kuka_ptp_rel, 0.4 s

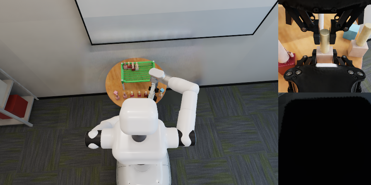R joints 91 15 -120 -60 -3 -27 57, 498 -122 69, 1 0 -100, 30 96 0, 14. L joints -31 1 77 -61 -47 0 42, 491 -119 19, 85 -28 -44, -31 -95 1, 29. Camera -194 -13 1340, 48 1 -88, -1 -100 -2

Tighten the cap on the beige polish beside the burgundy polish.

R: PTP_REL {A1 -0.07, A2 0.24, A3 0.61, A4 -0.12, A5 2.00, A6 2.69, A7 1.46}
R: GRIP(0.0)
L: GRIP(0.0)
